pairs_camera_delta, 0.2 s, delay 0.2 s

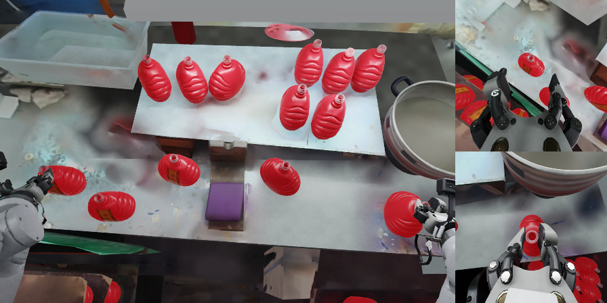R 533 143 781, 14 -40 91, 98 18 -7, 24. L -487 73 717, -39 -31 87, 85 -48 21, 79. Camera 923, 0 -40 -92

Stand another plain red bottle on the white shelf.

R: position x=+0 y=-16 z=-36 rotation rx=+0.1 ry=+0.2 rz=-0.1 grip=-24 | L: position x=+0 y=+0 z=+0 grip=+1
